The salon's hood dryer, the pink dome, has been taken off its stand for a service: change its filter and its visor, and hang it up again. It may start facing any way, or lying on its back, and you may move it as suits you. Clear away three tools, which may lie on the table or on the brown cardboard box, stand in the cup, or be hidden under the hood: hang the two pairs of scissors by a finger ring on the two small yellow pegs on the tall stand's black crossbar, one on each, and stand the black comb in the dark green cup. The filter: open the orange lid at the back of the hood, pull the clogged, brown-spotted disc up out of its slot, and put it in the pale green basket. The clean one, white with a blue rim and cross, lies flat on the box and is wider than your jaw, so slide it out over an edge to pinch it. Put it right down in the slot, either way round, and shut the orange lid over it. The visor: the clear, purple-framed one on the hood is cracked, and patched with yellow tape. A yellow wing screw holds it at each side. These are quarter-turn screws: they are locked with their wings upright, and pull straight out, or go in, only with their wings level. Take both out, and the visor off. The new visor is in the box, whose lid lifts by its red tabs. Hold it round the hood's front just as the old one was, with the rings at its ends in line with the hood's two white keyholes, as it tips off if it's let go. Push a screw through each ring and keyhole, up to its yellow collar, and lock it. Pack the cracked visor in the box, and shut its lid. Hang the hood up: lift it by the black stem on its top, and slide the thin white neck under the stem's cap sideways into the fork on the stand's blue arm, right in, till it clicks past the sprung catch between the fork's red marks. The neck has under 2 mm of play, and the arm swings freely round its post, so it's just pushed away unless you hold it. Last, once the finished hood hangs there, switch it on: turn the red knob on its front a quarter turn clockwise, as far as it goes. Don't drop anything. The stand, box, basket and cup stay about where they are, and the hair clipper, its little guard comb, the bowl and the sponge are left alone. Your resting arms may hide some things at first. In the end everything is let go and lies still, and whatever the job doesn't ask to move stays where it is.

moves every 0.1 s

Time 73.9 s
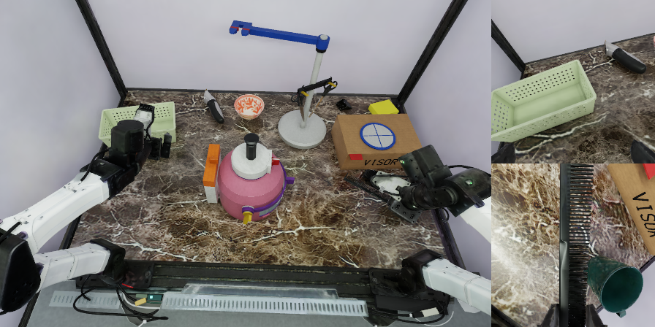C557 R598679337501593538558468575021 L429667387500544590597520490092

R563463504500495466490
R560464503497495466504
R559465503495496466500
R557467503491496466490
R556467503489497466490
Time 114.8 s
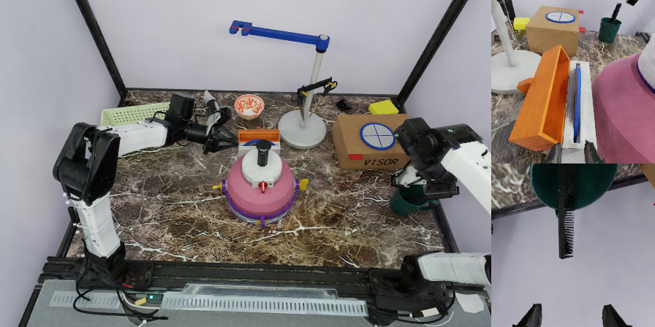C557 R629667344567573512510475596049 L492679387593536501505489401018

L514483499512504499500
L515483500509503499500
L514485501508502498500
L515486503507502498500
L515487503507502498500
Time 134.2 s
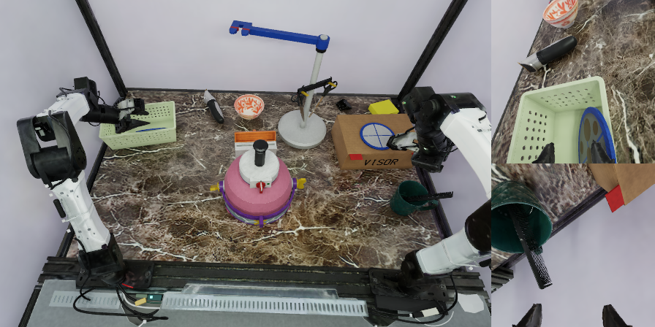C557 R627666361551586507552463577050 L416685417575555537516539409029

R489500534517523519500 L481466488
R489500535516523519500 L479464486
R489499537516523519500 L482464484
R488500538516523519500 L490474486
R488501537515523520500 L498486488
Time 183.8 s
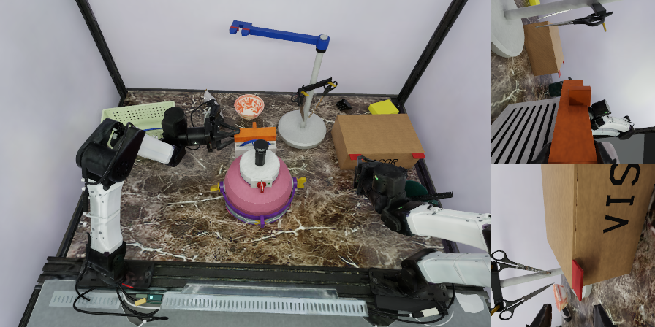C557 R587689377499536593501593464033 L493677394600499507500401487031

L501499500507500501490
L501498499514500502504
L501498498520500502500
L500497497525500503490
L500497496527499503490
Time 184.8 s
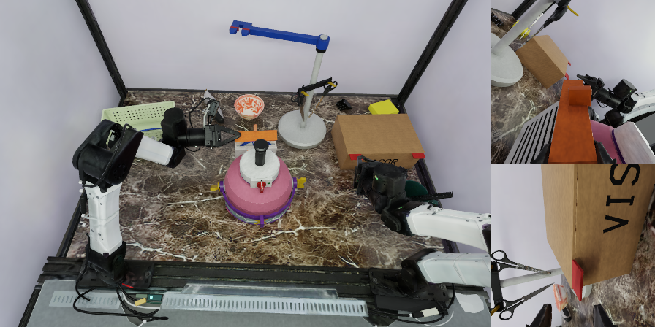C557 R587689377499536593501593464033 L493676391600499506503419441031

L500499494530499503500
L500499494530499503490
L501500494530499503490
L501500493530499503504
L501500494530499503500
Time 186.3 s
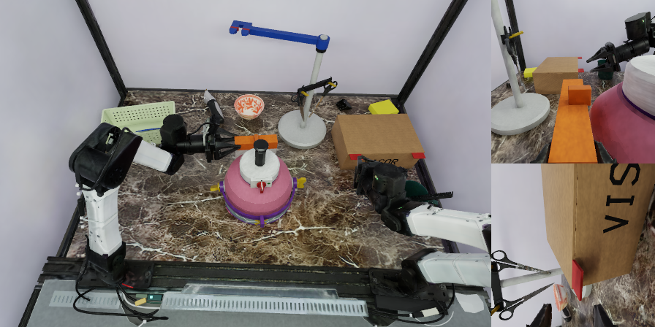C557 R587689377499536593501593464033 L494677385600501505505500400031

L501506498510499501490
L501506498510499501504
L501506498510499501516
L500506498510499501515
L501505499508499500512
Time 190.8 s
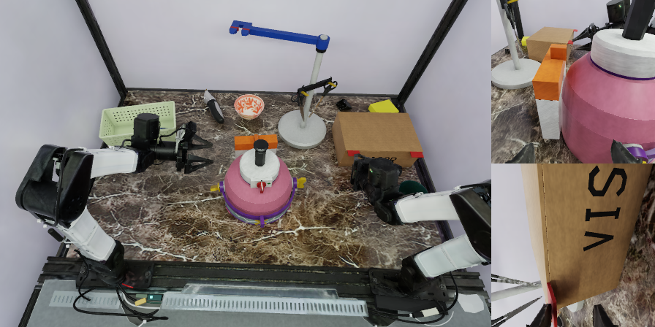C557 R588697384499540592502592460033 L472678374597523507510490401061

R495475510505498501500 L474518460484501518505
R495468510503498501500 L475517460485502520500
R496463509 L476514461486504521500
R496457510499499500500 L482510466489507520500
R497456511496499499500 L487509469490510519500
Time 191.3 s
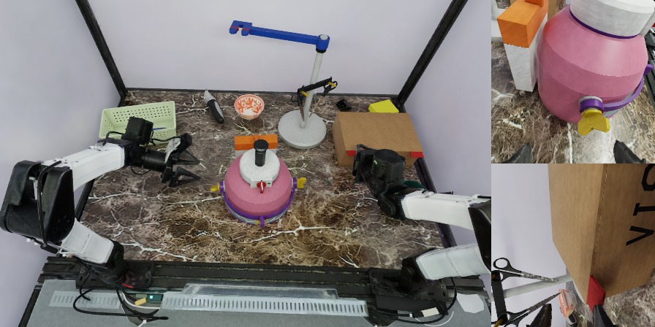C557 R587685387498536593500593464033 L464682362589545500512476404065

R498457515492499498500 L493509476493510515500
R499459517490499498500 L498508481495510511500
R500471514489499497500 L502509486496508507500
R499476515487498497500 L511511490497506504500
R499479518485498497500 L519512493499505502500
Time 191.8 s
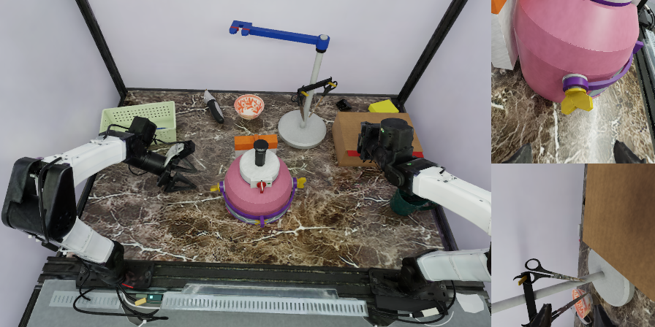C557 R586669393498540592501592460033 L462685358583555492509471405065

R499482519485498498500 L520510496500504501500
R498481523486499498505 L514509499
R497483523485498498505 L507507501
R497487519487499498500 L504504501
R498484523488499499500 L503504500
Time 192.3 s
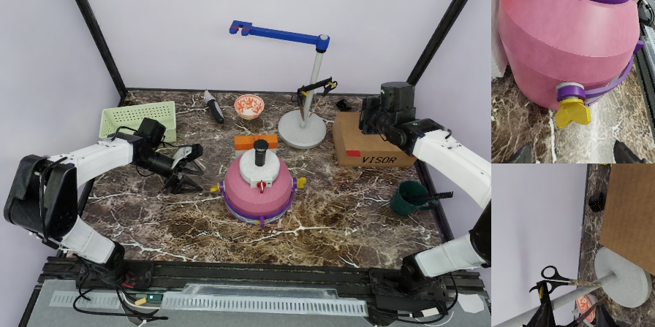C557 R586658405499552585502585448037 L466687357582556489506473404065

R499485525489499499500 L503504499
R499487524490499500500 L503504499
R499487529491499500506 L503503498
R498489529490498499506 L502502499
R498491525492498499505
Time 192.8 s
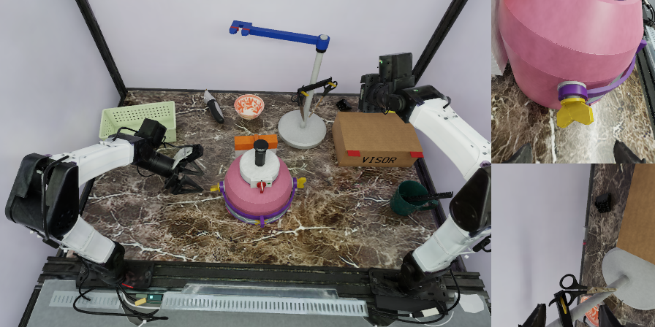C557 R585651417499559581501581441043 L467688357582556489506472404065

R499492528494499500500
R499495528496498499500
R499494525497498499500
R499496527
R499498524499498499500
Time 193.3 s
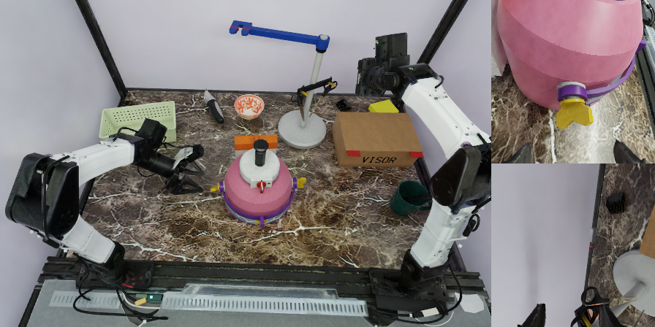C557 R585649427499561579501579439043 L467688357582556489506472404065

R499497528
R499499530
R499501529
R499502528500499499500
R500502518
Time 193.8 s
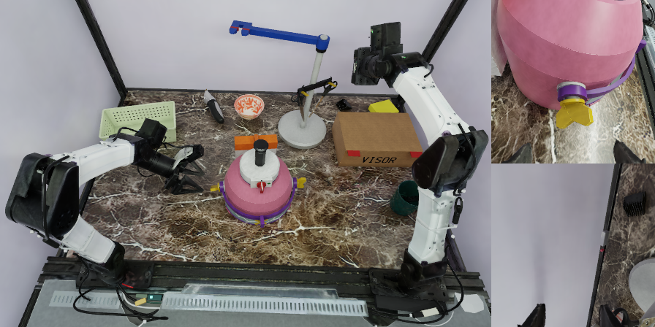C557 R584649440499560580501580440043 L467688357582556489506472404065

R501502508
R502500502
R502496501
R502491494
R503486487
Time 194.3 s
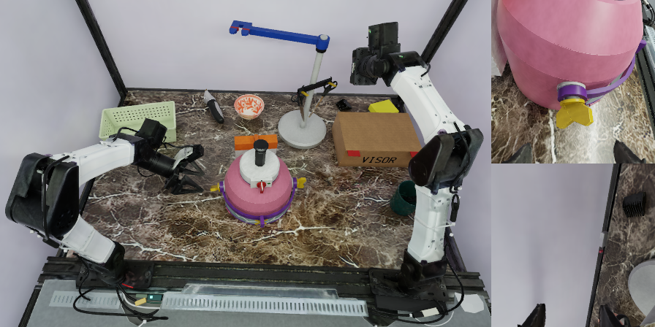C557 R584651441499562579501579438043 L467688357582556489506472404065

R503480481
R503476477
R503472475
R502473477
R501479480
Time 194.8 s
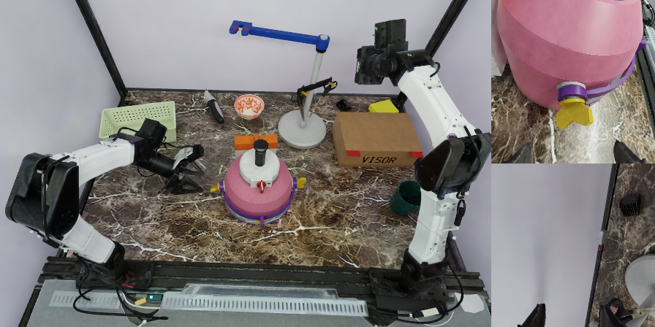C557 R586645435499561579501579439043 L467688357582556489506472404065

R501485483
R501489485
R501489485
R501487484
R500484484
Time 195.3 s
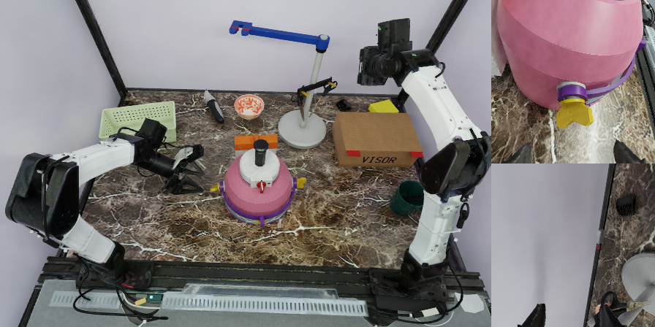C557 R586644432499562579501579438043 L467688357582556489506472404065

R500485486
R500487489
R499491491
R499493492
R499493492
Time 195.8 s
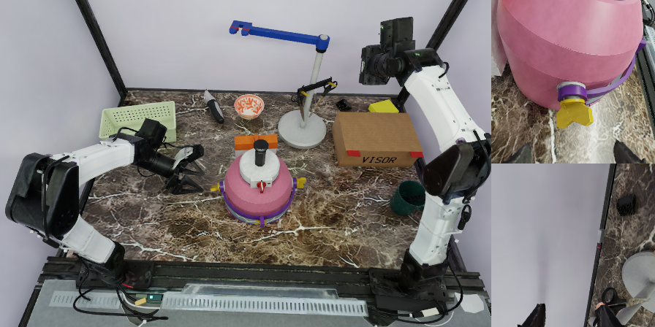C557 R586642431499561579501579439043 L467688357582556489506472404065

R499493492
R499492493
R498493495
R499495498
hold
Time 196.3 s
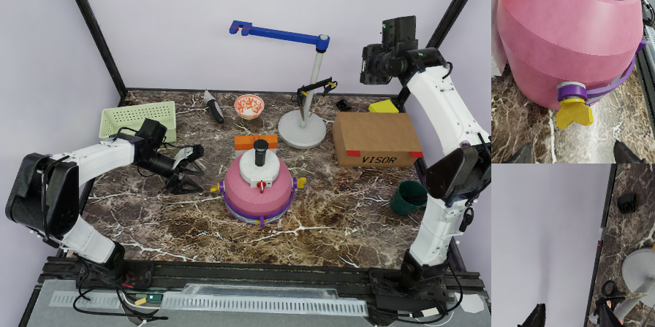C557 R586640429498561580502580439043 L467688357582556489506472404065

R501502501
R501502502
R501502502
R500502502
R500502501
R500502502
R500502501
hold
R500502501
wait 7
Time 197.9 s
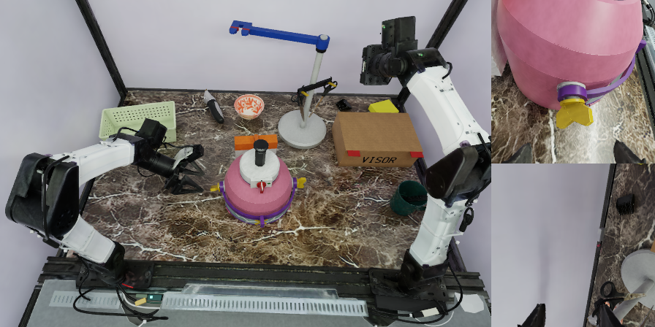C557 R586640429499561579502579439043 L467688357582556489506472404065

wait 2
R500505495
R500510488500500499500
R501517476500501498500
R500510468504502497500
R499492475508502499500
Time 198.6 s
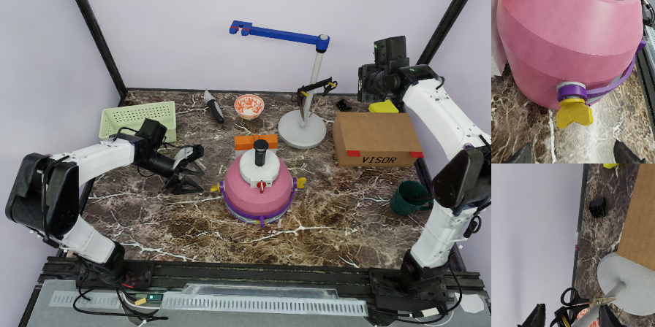C557 R586653421501568574505574432043 L467688357582556489506472404065

R499489476511502500500
R500492478512503500500
R502502478509503500500
R500505476509502500505
R500502477512503501505
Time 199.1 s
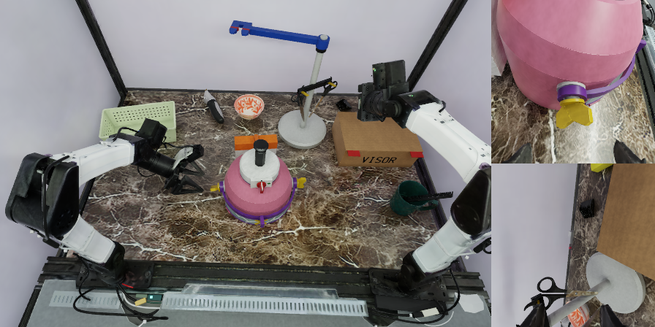C557 R586657411504564577507577436045 L467688357582556489506472404065

R500503477512503502500
R500503475513503502500
R500502476515503503500
R501504477514503504500
R500506476514502505500
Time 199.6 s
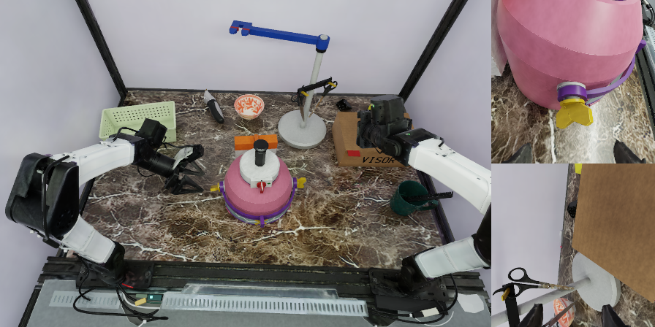C557 R586667398505558581509581442048 L467688357582556489506472404065

R500505477515502506500
R500507477515502506500
R499510477515502507500
R499511479516502508500
R499514479516502508500
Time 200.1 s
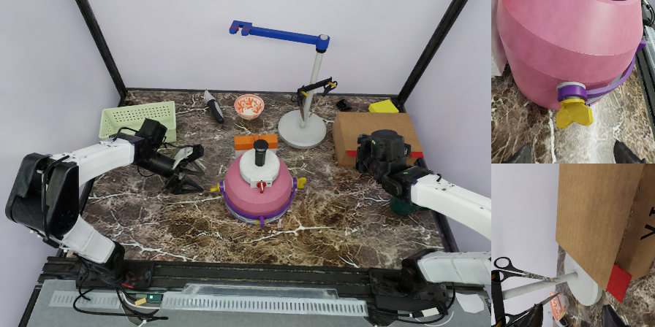C557 R586679384503548588509587452048 L467688357582556489506472404065

R500514485514502508500
R499510493513503508500
R499505500511503508500
R498504502510503508500
R497505502507502507500
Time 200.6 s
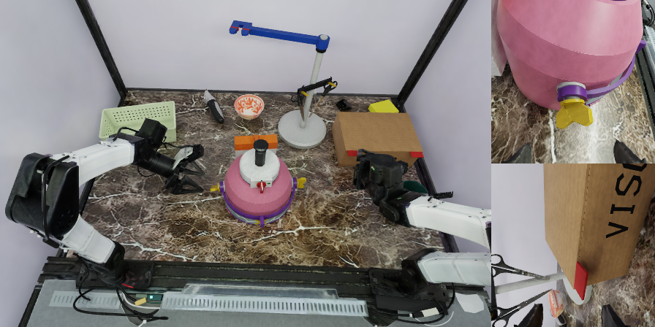C557 R587687380503541591506591459048 L467688357582556489506472404065

R497504504506501506500
R497502506505501505500
R497502507504501504500
R498504506503501504500
R499505506502501503500
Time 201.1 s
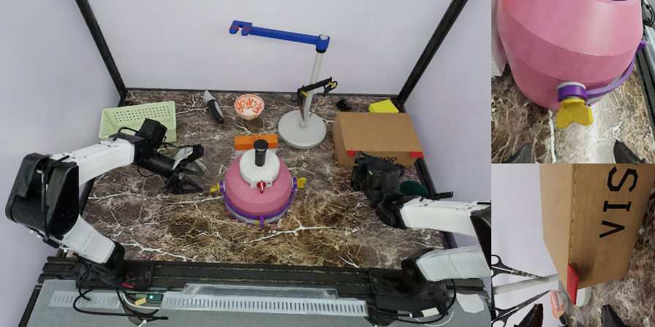C557 R586691380502537593504593463048 L467688357582556489506472404065

R499506505502501503500
R499504505502501503500
R498501503502501503500
R499499503502501503500
R499497502501501503500
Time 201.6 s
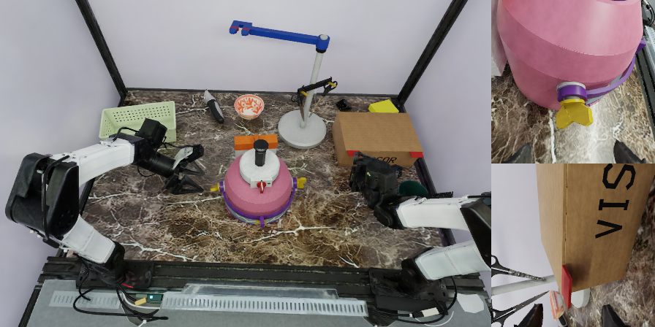C557 R586692381502536593503593464048 L467688357582556489506472404065

R501499502
hold
hold
hold
R499500507
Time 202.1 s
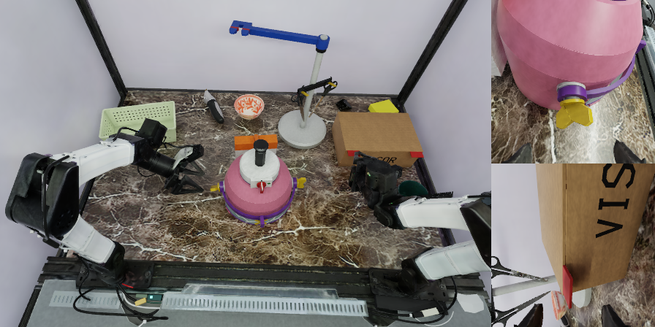C557 R586692381502536593501593464048 L467688357582556489506472404065

R499500513
R498499519501500501500
R497493525503499502500
R494488527504498503500
R493487527505498503500
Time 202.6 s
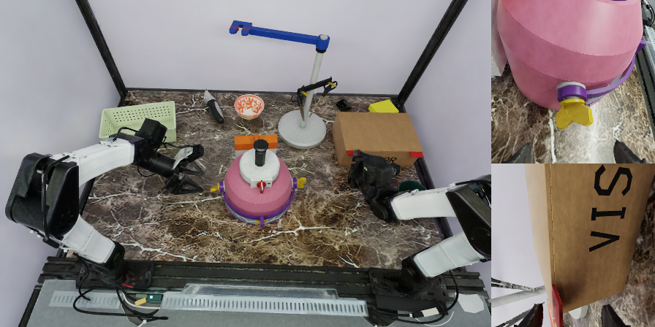C557 R587696386504539592500592461048 L467688357582556489506472404065

R493487520504497502500
R493489514504497502500
R495484509503497501500
R495479508503497500500
R496473507
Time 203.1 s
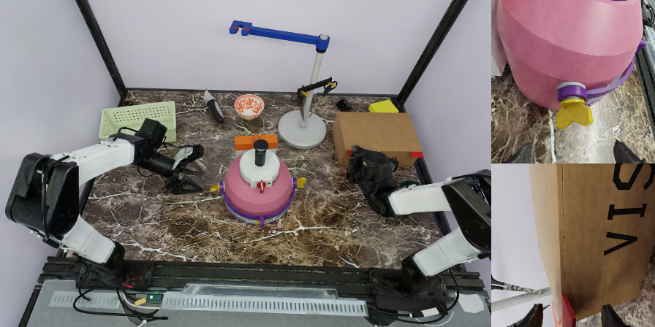C557 R587694389503537593499593463048 L467688357582556489506472404065

R496469506501498500500
R497463506499498499500
R498462506496498499500
R498463507495498498500
R499465508494498498500
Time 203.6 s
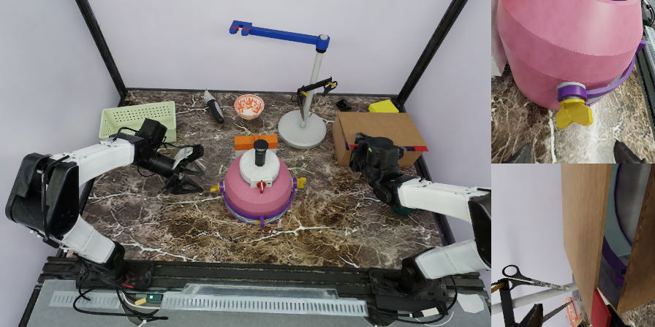C557 R586681392503536593498593464048 L467688357582556489506472404065

R499468510492498498500
R499470511491498498500
R500470512491498499500
R499470513490497499500
R500475513489497499500
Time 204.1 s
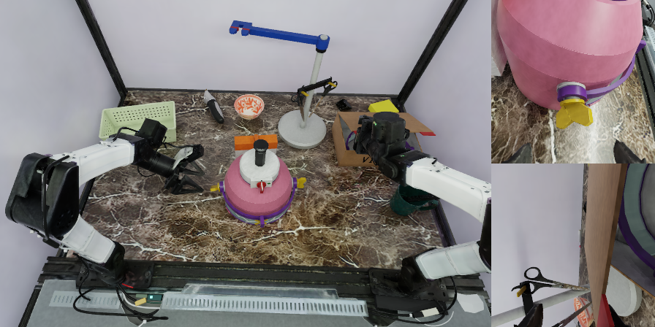C557 R586669398503542591499591458048 L467688357582556489506472404065

R499479514488497499500
R499491508490498499500
R499500501492498499500
R499505496494498499500
R499503497496498500500
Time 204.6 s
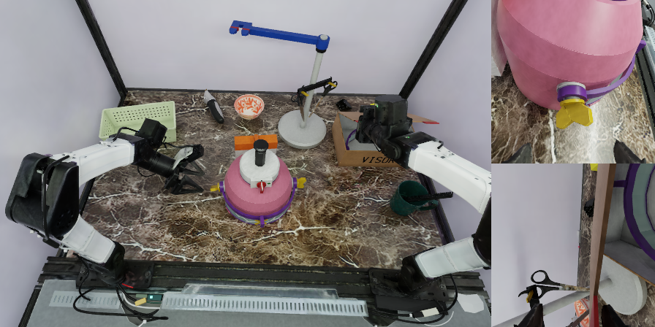C557 R586664402503549587500587451048 L467688357582556489506472404065

R499500498497498500500
R498499499
R499498500
R499496501
R500497501
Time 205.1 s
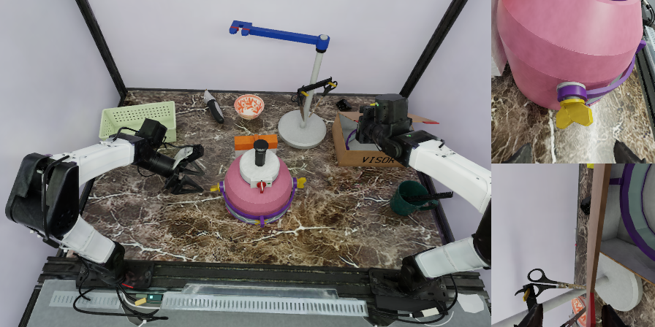C557 R586664401502551586500586449048 L467688357582556489506472404065

hold
hold
hold
R500492507498500500500
R500486513496500500500
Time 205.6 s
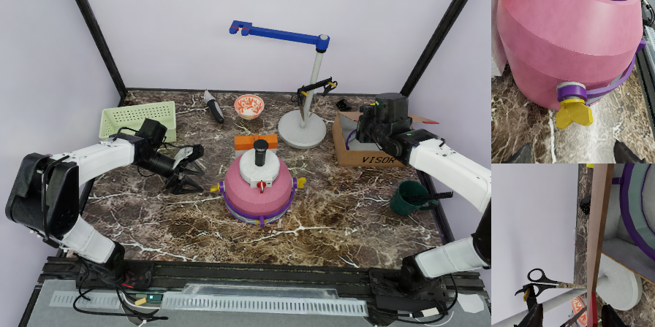C557 R586663402502552586500586448048 L467688357582556489506472404065

R500477523494500500500
R500475528492500500500
R500478533490500499500
R499482535489499499500
R499489534489499499500
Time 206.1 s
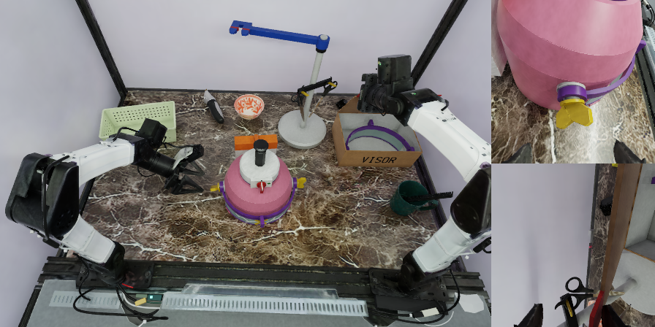C557 R586650418502556583498583444048 L467688357582556489506472404065

R500495533489499499500
R500498532492498498500
R500500532494498498500
R499503527496498498500
R499505523497498498500
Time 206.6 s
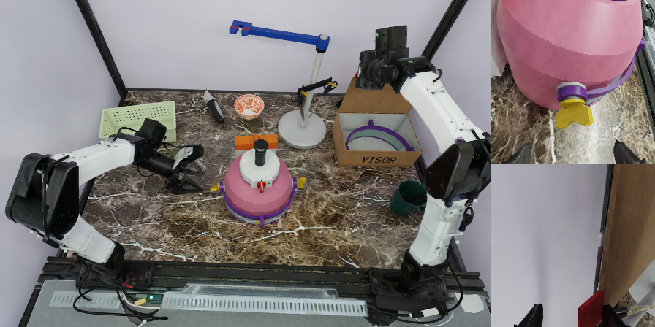C557 R586646433502560580497580440048 L467688357582556489506472404065

R499506520497498498500
R499505519498499498500
R500505520
R500507520
R500507519499498498500
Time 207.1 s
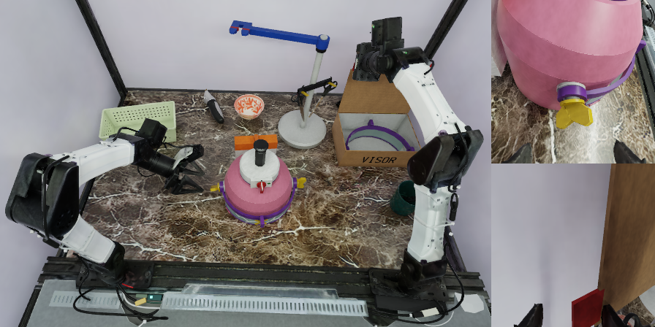C557 R586647442502560580497580440048 L467688357582556489506472404065

R500508518499498498500
R500507511499498498500
R500506505499499497500
R500505500498499497500
R500503499
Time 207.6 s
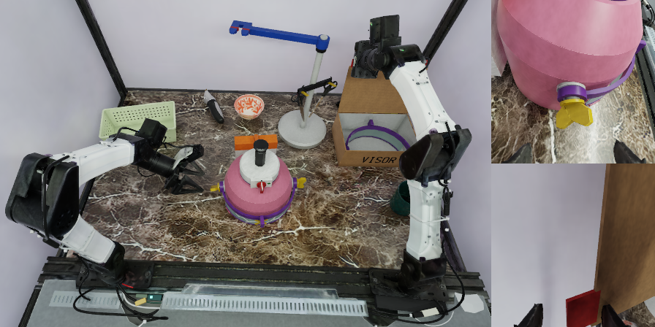C557 R587648446501560580497580440048 L467688357582556489506472404065

R500498493
R500495487
R500489478
R500479469
R501465466
